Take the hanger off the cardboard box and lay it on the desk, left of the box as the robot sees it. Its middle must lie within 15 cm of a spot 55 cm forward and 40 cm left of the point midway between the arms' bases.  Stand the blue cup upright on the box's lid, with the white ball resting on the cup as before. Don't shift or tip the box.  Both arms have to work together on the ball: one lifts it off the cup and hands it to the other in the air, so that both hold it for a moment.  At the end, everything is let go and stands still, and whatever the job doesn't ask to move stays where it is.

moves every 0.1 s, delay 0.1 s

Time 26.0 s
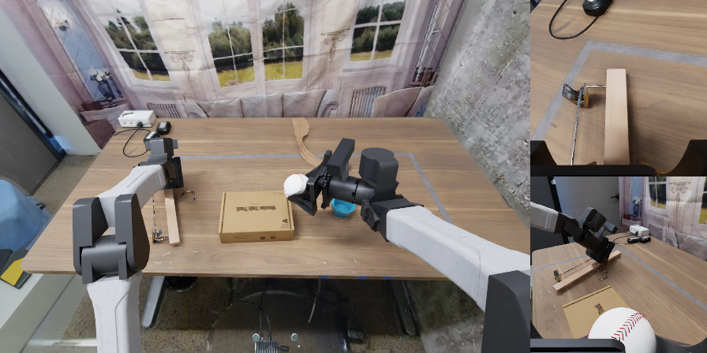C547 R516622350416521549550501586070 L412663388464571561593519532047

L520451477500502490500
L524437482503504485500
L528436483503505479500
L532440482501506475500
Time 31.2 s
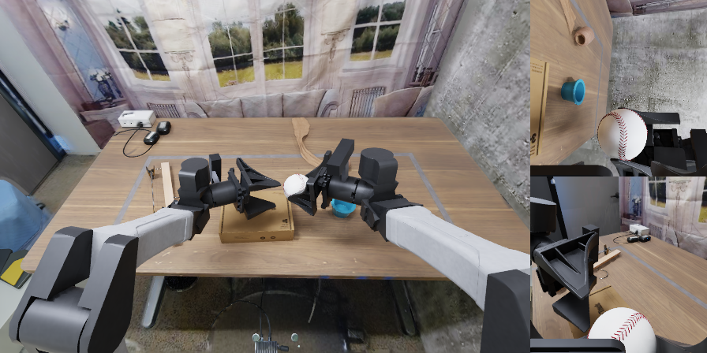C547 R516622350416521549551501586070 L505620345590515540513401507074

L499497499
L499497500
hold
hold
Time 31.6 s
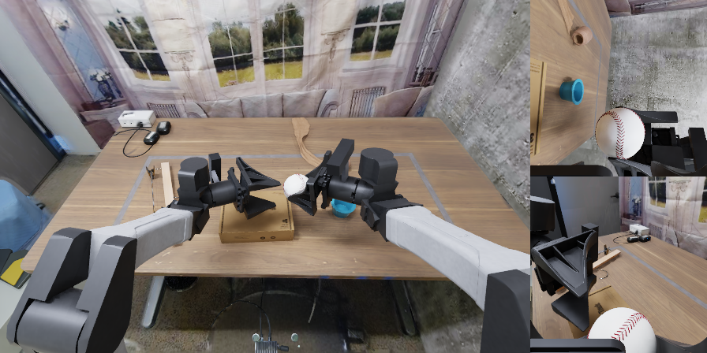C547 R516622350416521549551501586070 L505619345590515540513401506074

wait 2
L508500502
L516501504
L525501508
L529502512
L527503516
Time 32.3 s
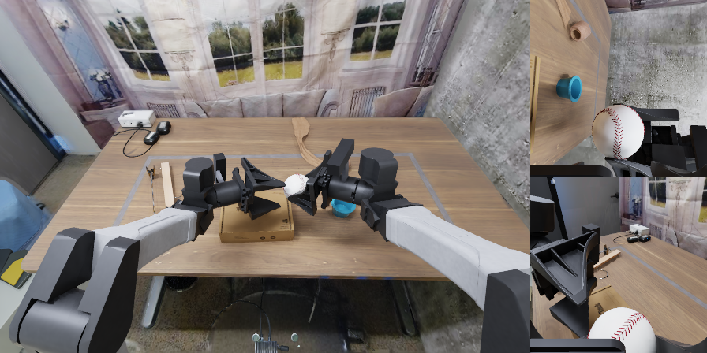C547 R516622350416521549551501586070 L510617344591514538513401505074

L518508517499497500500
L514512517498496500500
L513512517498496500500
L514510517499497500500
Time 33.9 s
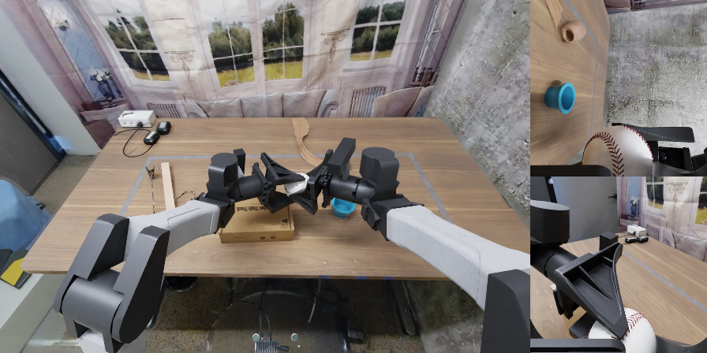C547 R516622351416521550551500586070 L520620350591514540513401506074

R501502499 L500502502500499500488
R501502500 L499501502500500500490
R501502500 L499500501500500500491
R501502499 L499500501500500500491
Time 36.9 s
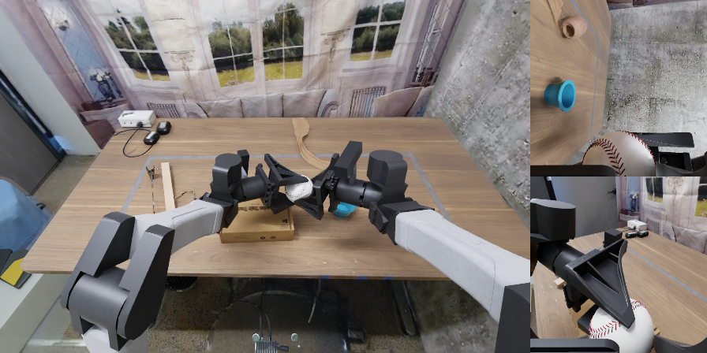C547 R523621346418526551554504584074 L521621350591515539513401507071

R544506495490517489500 L493499498502500502490
R546518506488519488500 L487499495503501504490
R538520511490517489500 L486499494503501504490
R537518516492517489500 L475497487504502508490
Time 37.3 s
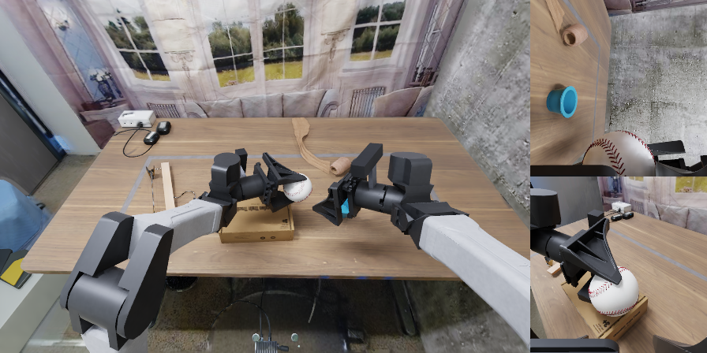C547 R534625342428539557565510575074 L519622352590516541516401505071

R538517521493517488500 L466493480507503512490
R536516523494516489500 L465492476507504513490
R539517524494517489500 L461493473508505514490
R540517523494517489500 L460500470507506516490
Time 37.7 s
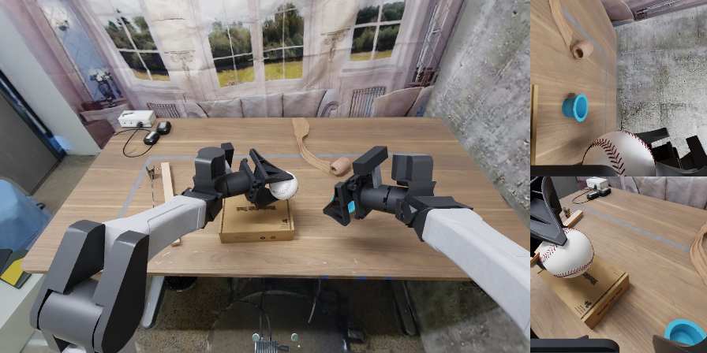C547 R542631345439551561575511565074 L508617351587521545526404495071

R539516523494516489500 L462508468504507516490
R541516524494517488465 L460511466503507517490
R542517524494517487465 L459510465504507517490
R541516523494516488478 L461508465504507516490
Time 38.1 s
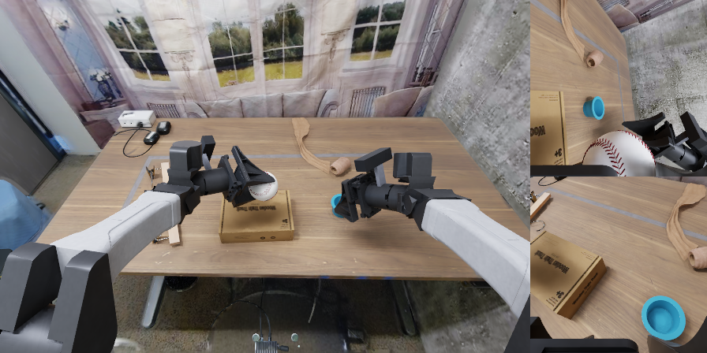C547 R551637348452562562584510554039 L495618347582532547543410487071

R541516522494516488500 L460504465505508516490
R541515521494516488508 L460502465506508516490
R538514520495516489500 L463500466505508515490
R533510518497514490500 L462497467507508515490
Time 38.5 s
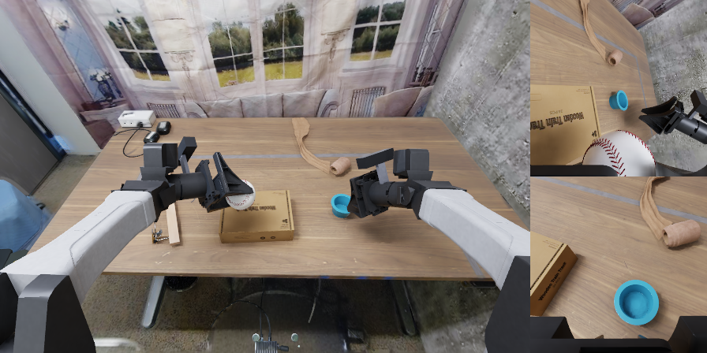C547 R560644352465571561590507543039 L481619341577543548557420480071

R528507516498512492500 L462494469508508516490
R524503516499510493500 L464494470508507515490
R519499516501508494500 L467495472507506514490
R515497514502506495500 L472497474505506512490
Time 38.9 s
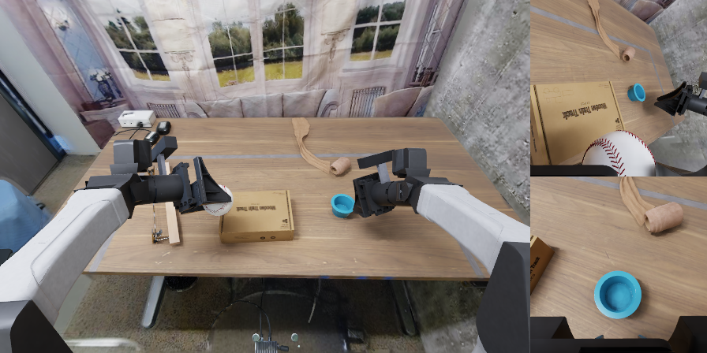C547 R564647353473576560593504537039 L469617336571550549568432471071

R513496513502505496500 L478498476504505510490
R511496513503504497500 L483498479503505508490
R511495514503504497500 L487497480502504507490
R510496513503504497500 L490495482502504505490
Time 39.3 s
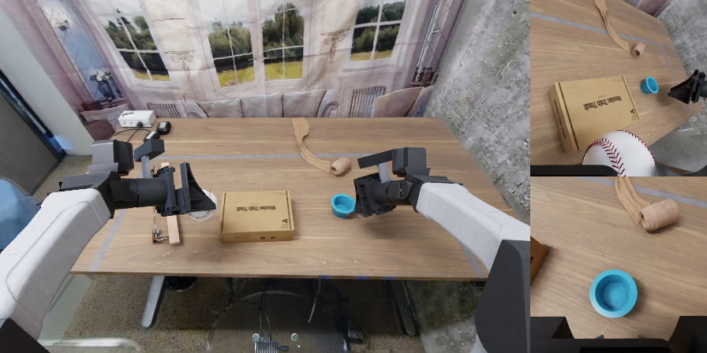C547 R565647353475576559593503535039 L462618333567555550573441467071

R509496512503503498500 L492494484502503504490
R506497508503502499500 L493494485502503503490
R504497506 L494494486502502503490
R501498505 L494494487502502502490
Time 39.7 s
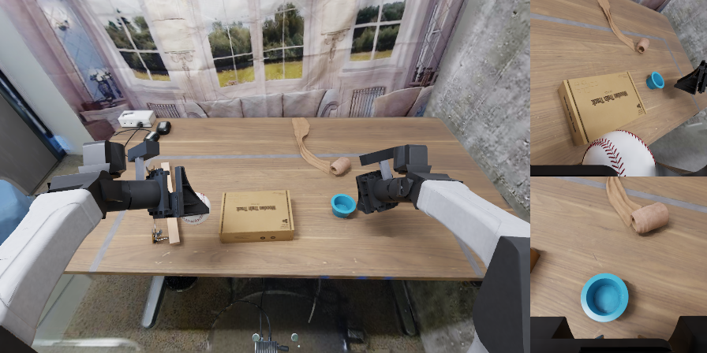C547 R567646355478576561594501533039 L458618331565557550576445464071

R499498503 L495493487501502502490
R499499502 L497494488
L500494488
L503494489
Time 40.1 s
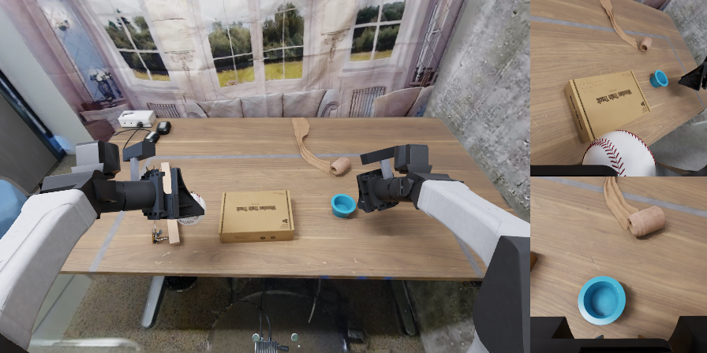C547 R568646356478575562595500533039 L456618331564558551577448463071

L503494489
L503494490
L503494490
L503494491
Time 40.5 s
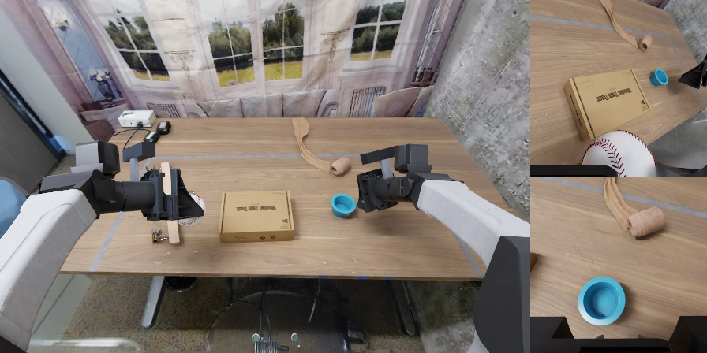C547 R568646356478575563595500533039 L456617330564559550577448463071

L503496494
L502498497
L502500499
L502501499
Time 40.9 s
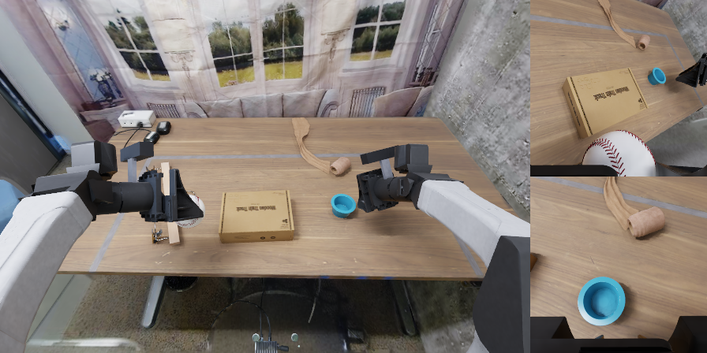C547 R568646356478575563595500533039 L457616328564558550577448463071

hold
hold
hold
hold
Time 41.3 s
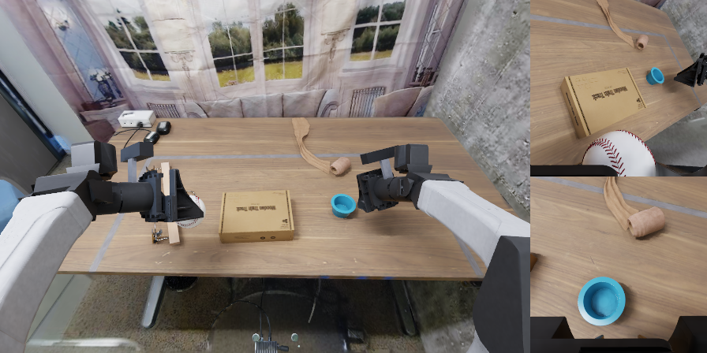C547 R568646356478575563595500533039 L457616328565558550576447462071

hold
L500502501
R498503506 L500502501
R496505513 L500502501
R494510525 L500502501
R493513530 L500502501
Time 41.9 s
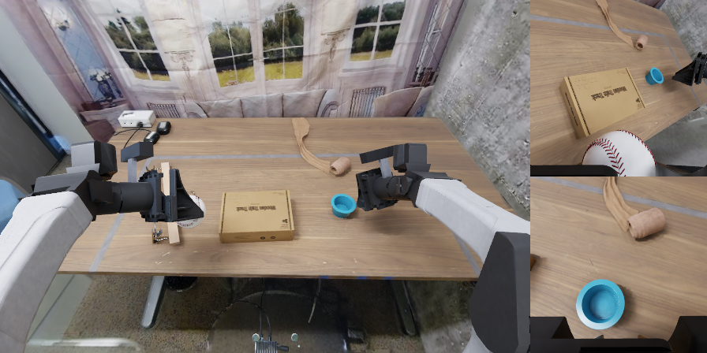C547 R568648360478575562595501533039 L457616328565558550576447462071

R492511526 L500502501
R493513519 L500502501
R496513514 L499502501
R499512513
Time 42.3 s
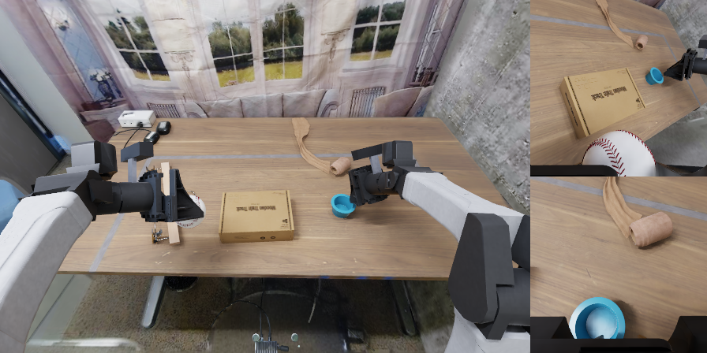C547 R565653366476575561594502534039 L457616328565558550576447462071

R500512511501502498500
R500510509502502498500
R500508507502502498500
R500507506502502498500
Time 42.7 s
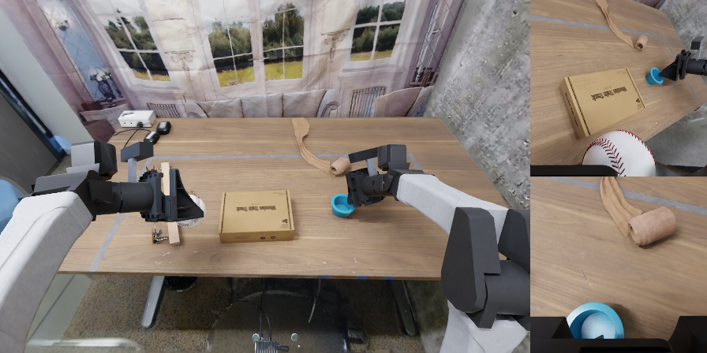C547 R565657368477575562594502533039 L457616328565558550576447462071

R500509504
R500512502
R499515500
R499513499
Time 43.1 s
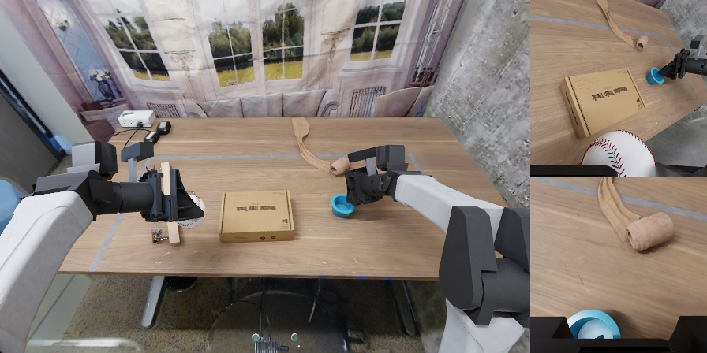C547 R565658370478574563594501533039 L457616328565558550576447462071

R499510498
R500509496
R500509496
R500509495
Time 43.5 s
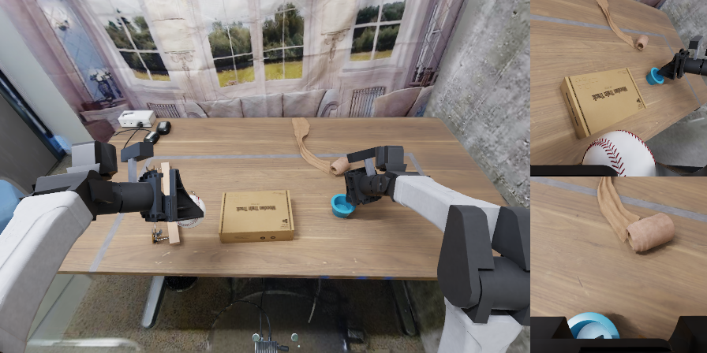C547 R565658371478574564594500533039 L457616328565558550576447462071

R500510495
R500509495
R500506497
R500502499
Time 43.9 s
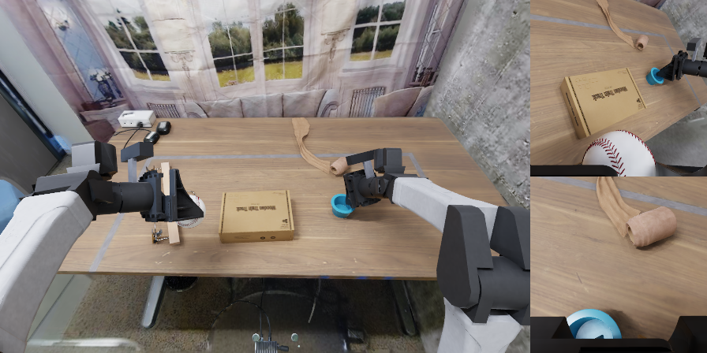C547 R565660369479575562595500532039 L457616328565558550576447462071

hold
hold
hold
R499500500500499501467
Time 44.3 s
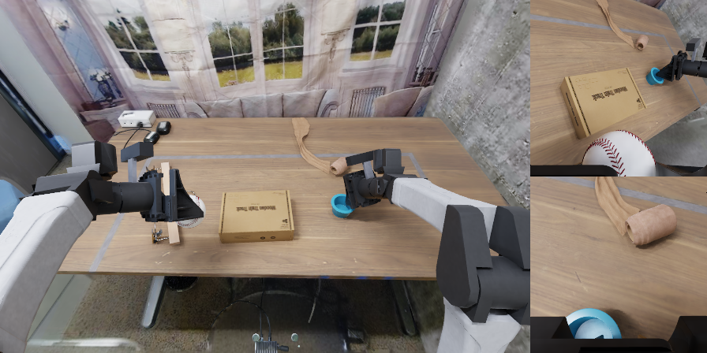C547 R565660369479575563595500531039 L457616328565558550576447462071

R499500500500499501467
R499500500500499501479
hold
hold
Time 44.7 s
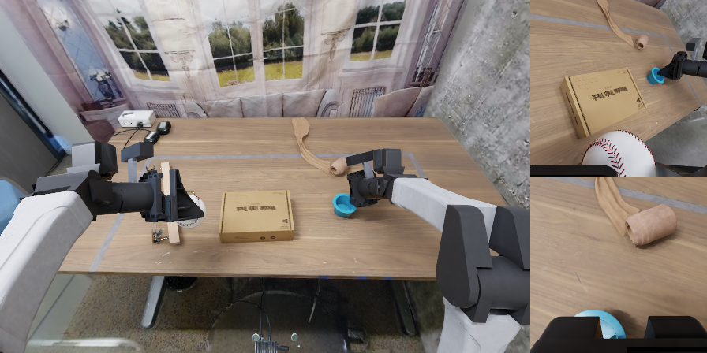C547 R565660369479575563595500531010 L457616328565558550576447462071

hold
R500495499
R500489499
R495472496
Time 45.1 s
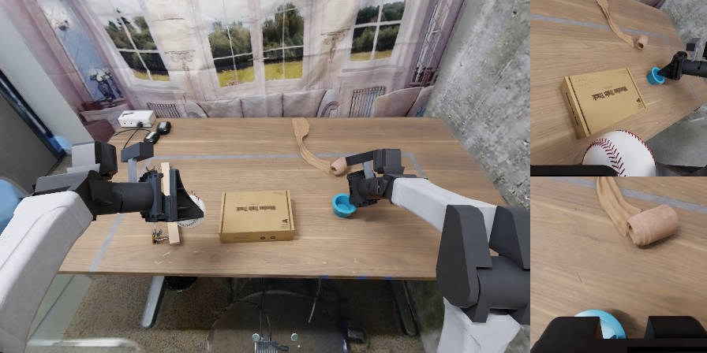C547 R564660369478575562595501532010 L457616328565558550576447462071

R490455493500498500490
R482434488501496500490
R474414486503494499490
R479423490505495499490
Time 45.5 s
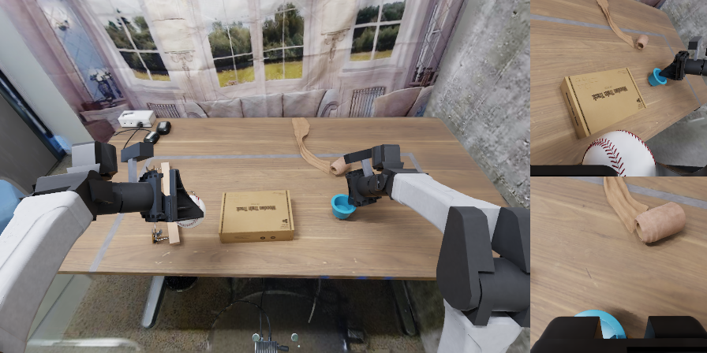C547 R560652366476578558594502535010 L457616328565558550576447462071

R473431490505495500490
R469446485501496500490
R461465484498496500490
R455472487499496499490
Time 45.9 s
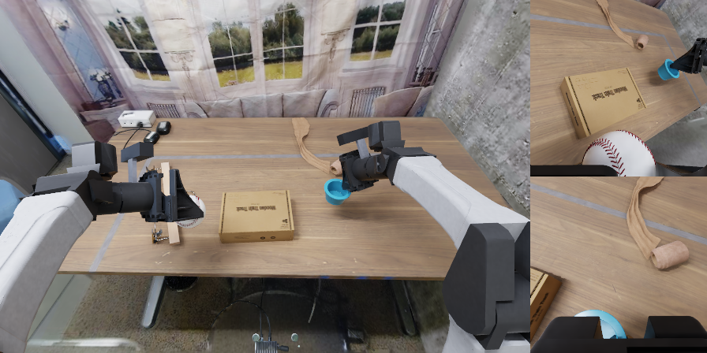C547 R552638366473575560591501540010 L457616328565558550576447462071

R455477490501497499490
R472479494
R475480498502501499490
R473481501503501499490
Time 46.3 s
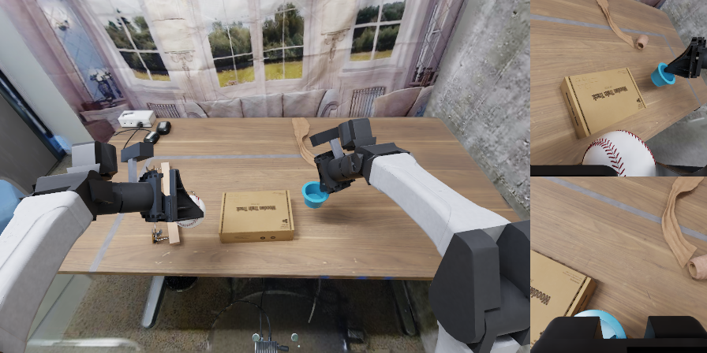C547 R535636362467576556588502548010 L457616328565558550576447462071

R465483502503501500490
R470489502
R466494500501500499490
R467495502500500499490
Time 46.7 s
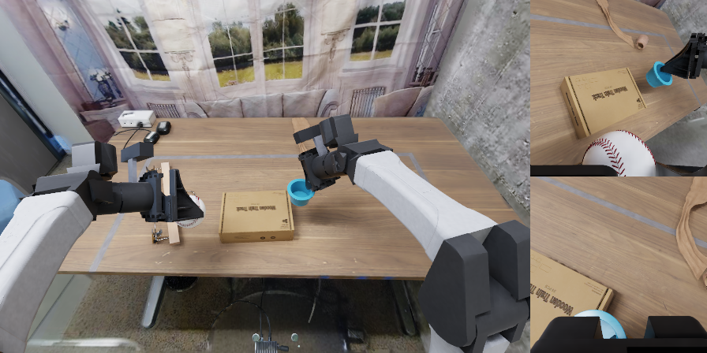C547 R524633361466575556586502550010 L457616328565558550576447462071

R464492503501500499490
R471491503
R470492500501500499490
R469493500501500499490
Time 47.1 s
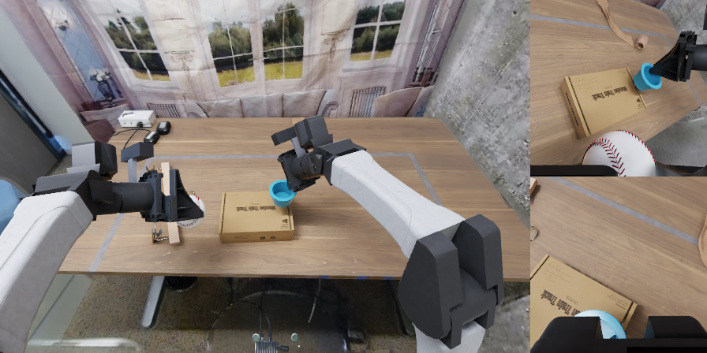C547 R512634362464575555585502553010 L457616328565558550576447462071

R464494501501500499490
R472494500
R477502499
R484507500500501499490
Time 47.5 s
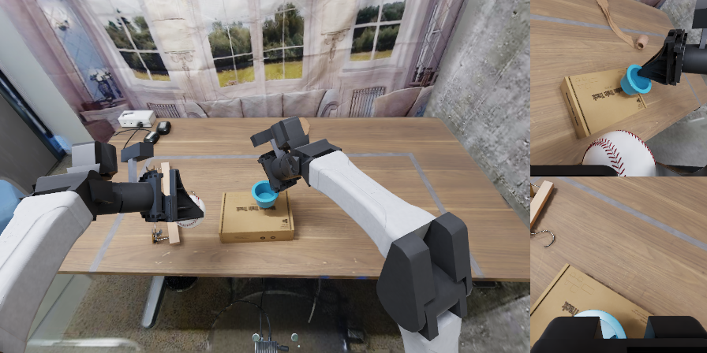C547 R500634361462575554583501556010 L457616328565558550576447462071

R487509502
R494510505
R496507506503502500490
R498505506504502500490
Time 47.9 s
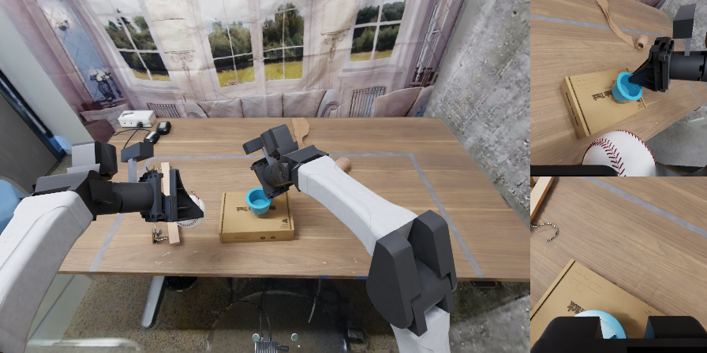C547 R497640360463577552583502556010 L457616328565558550576447462071

R499506505503502500490
R500504504503502500490
R499502505503502500490
R499503504503502500490
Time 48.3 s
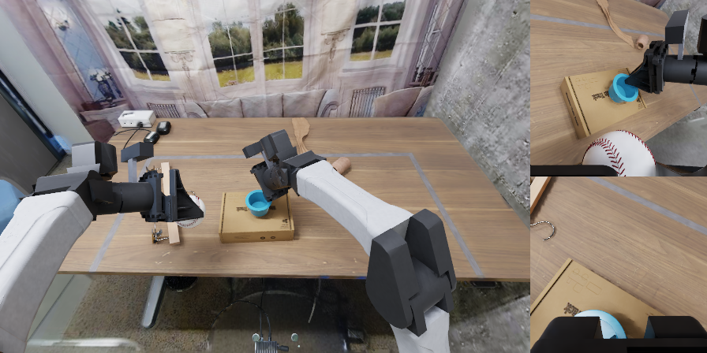C547 R497643361463576553583501556010 L457616328565558550576447462071

R499503504503502500490
R500504503
R500501503
R500499503
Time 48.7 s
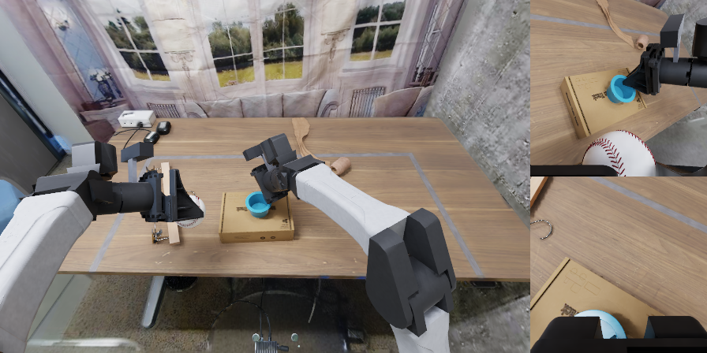C547 R497645361463576554583501556010 L457616328565558550576447462071

R501499502
hold
hold
hold
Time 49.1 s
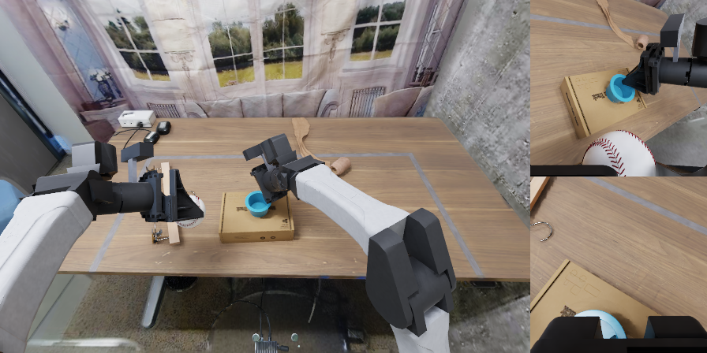C547 R497645362463575554583501555010 L457616328565558550576447462071

R501499500501501499529
R501499500500501499529
R501499500500501499527
R500497500500500500506
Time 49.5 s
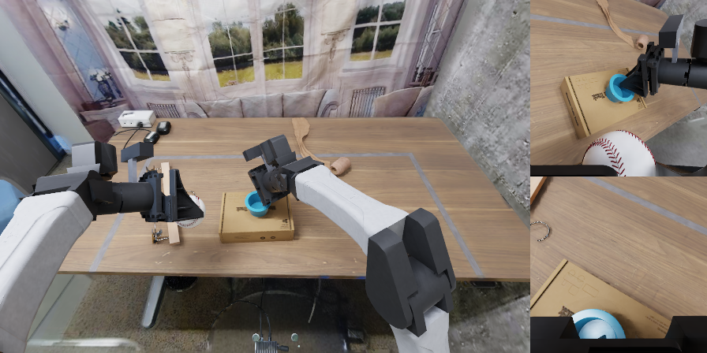C547 R497645362464575555584500555037 L457616328565558550576447462071

R500497500
R500497500
R500497500
R499497500
R500492499
R501487498
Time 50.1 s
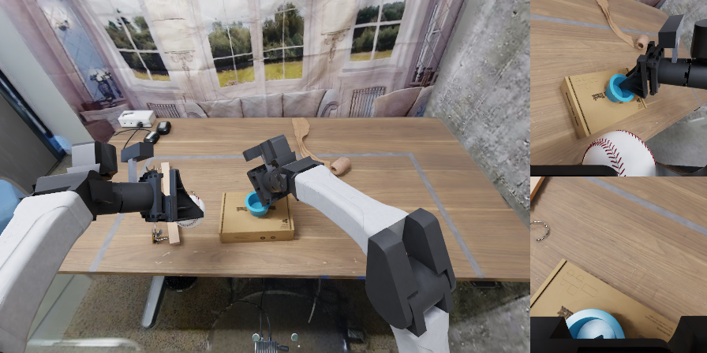C547 R497645362465575555584500554040 L457616328565558550576447462071

R503474496
R505463493
R512456487502501501500 L503501501502500502490
R519451481503502502500 L506502501503501504490
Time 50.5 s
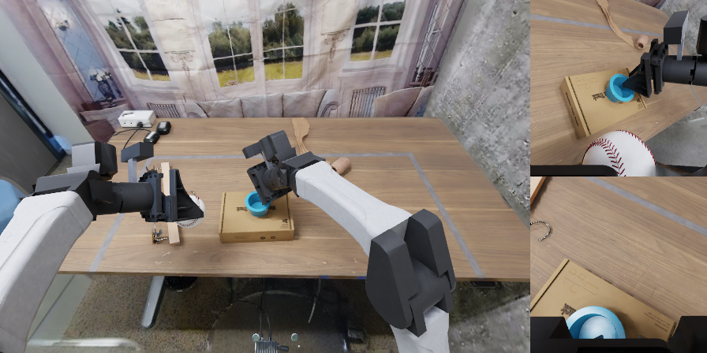C547 R498641360465577554584500554040 L457616328565558550576447462071

R518458483503502502500 L506502501503501504490
R524467479503504502500 L509500503505500507490
R529480476503505502500 L513500505508500510490
R538489470501507501500 L516500506509500512490
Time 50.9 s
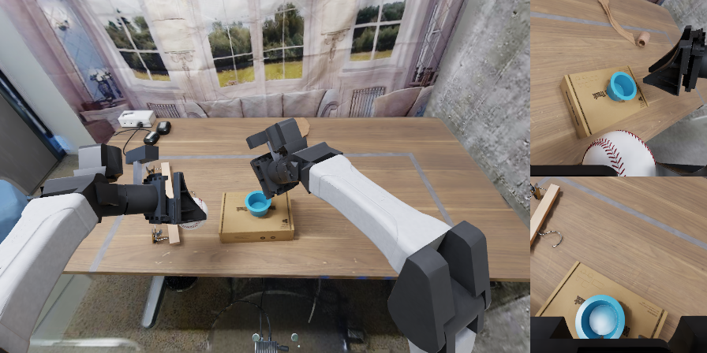C547 R503630353464575556585500553040 L459619329563560549577450461071

R529487482503506501500 L511496506509499510490
R527479487507507503500 L510495508510498511490
R527476486508507504500 L510496509511498512490
R534479477507507503500 L513499509511498514490
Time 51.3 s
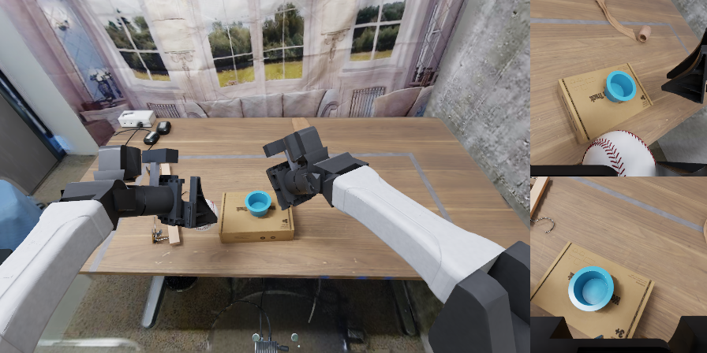C547 R512629345468575558587500549040 L464621329559563551581460456071

R528479484507506503500 L512497508510498511490
R527479486507507503534 L510496510511497511490
R525482487507506503534 L508495511511497511490
R526486484505506502523 L508495511511497511490
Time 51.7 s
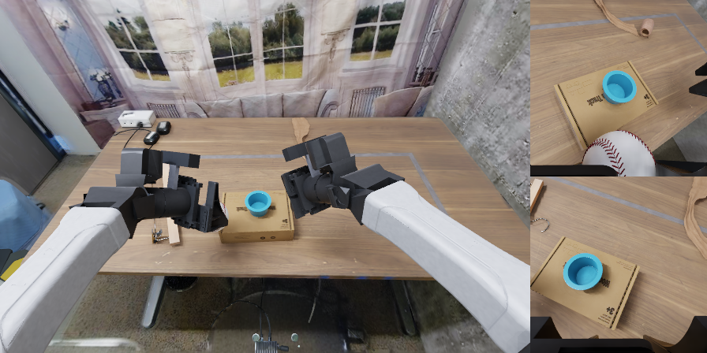C547 R521625339470572562590500544073 L469624330553566553583472452071

R525487485505506502500 L510493509511498510490
R520487490505505502500 L506493508510497509490
R516491490504504502500 L505492508510497509490
R514492492504503501500 L506492509511497509490
